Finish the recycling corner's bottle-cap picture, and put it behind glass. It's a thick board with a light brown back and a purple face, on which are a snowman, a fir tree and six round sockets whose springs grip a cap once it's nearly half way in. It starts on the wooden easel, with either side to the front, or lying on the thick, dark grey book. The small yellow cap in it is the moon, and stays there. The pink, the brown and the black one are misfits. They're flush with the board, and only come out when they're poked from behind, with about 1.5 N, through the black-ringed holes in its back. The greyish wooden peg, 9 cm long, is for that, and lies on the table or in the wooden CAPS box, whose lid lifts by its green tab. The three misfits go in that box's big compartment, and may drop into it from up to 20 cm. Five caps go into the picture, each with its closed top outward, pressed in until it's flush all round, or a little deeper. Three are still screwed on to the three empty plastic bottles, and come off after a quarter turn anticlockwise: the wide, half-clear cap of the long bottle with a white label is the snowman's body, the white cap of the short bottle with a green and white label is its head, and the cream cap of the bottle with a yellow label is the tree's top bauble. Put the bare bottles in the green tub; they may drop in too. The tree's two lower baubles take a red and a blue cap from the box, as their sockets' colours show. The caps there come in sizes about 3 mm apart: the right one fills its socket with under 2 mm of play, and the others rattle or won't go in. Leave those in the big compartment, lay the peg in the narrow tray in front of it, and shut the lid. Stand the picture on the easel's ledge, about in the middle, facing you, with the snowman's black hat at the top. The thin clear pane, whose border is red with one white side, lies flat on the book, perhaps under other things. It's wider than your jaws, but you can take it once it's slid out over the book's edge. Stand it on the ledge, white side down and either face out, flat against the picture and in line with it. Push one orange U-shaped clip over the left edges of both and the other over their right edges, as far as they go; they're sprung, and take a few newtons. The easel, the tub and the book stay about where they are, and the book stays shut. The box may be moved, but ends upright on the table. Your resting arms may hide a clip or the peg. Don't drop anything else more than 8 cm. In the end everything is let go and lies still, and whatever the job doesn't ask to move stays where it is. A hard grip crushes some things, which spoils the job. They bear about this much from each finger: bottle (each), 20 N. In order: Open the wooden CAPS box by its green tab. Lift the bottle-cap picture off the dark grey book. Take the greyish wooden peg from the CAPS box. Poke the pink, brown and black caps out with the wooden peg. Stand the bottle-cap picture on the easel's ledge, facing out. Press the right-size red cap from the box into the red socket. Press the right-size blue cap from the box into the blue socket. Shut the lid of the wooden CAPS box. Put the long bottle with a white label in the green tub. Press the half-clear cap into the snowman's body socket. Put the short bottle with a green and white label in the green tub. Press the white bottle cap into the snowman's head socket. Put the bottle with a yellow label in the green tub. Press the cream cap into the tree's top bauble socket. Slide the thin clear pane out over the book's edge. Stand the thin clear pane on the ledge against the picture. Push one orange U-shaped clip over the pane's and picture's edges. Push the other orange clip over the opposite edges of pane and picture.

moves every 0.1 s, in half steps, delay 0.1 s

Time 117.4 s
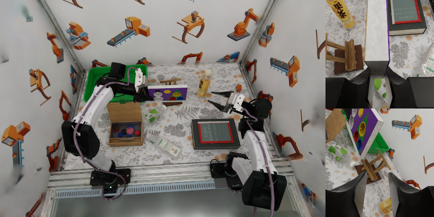C559 R554666367410496544538445575037 L488679378594534503501506400017

R519512517508504494500 L515554605454486490490
R504496502512500495500 L515558607454486490490
R502498500508500494500 L513562607454486490490
R504500502506500496500 L511562605456486490490
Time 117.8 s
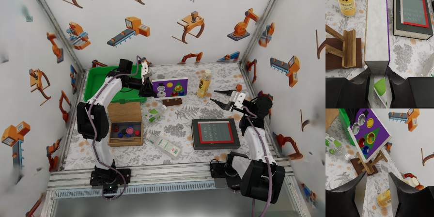C559 R557669370411497546540445573037 L492692393594534501508480402017

R504500502 L509564601458488492490
R504500502 L506558588464490490490
L504554578470492491490
L496550550476494493490
